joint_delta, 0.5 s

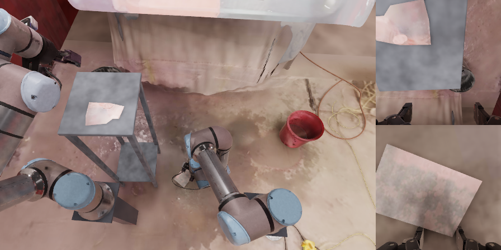R joints 114 24 78 -192 -90 132, 322 -61 10, 0 0 -100, 96 -29 0, 50. L joints 71 -125 112 -102 -80 -16, 378 410 1074, 46 2 -89, -1 100 1, 88. Camera -134 -39 1645, 47 3 -88, 7 -100 1

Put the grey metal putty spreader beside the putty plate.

R493499505496500492499
